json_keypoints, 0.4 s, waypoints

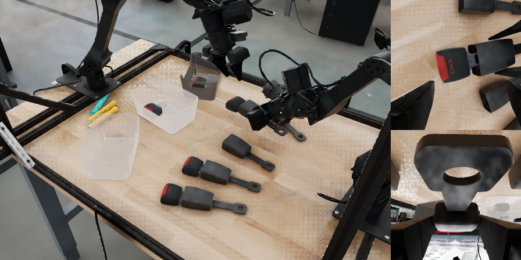R 125 -94 78, 18 81 -55, -98 21 0, 50. L 134 -3 167, 10 -39 -92, -40 -86 32, 61. Camera -647 -421 705, 62 44 -65, 58 -82 0
{"right": {"points": [103.7, -191.8, 144.2, 159.1, -101.4, 77.9, 90.5, -86.8, 77.6]}, "left": {"points": [121.3, 43.7, 276.6, 117.3, -37.2, 179.3, 149.9, 32.1, 153.9]}}

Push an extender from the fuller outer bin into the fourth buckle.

{"right": {"points": [103.4, -194.7, 118.8, 138.8, -99.2, 53.8, 110.5, -93.1, 53.7]}, "left": {"points": [121.3, 43.7, 276.5, 117.3, -37.0, 179.1, 149.8, 32.0, 153.8]}}
